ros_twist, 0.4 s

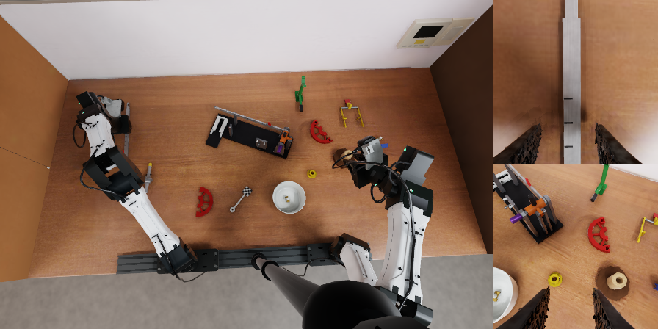R 270 -273 219, 67 31 -67, 42 -91 0, 31. L 514 517 20, 36 2 -93, 6 -100 0, 39. Camera 29 56 949, 31 -2 -95, -5 -100 0

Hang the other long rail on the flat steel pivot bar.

right_twist: {linear: {x: 0.000, y: 0.000, z: 0.000}, angular: {x: 0.00, y: 0.00, z: 0.00}}
right_gripper: {position: 0.032}
left_twist: {linear: {x: 0.001, y: -0.001, z: 0.000}, angular: {x: 0.00, y: 0.00, z: 0.00}}
left_gripper: {position: 0.040}
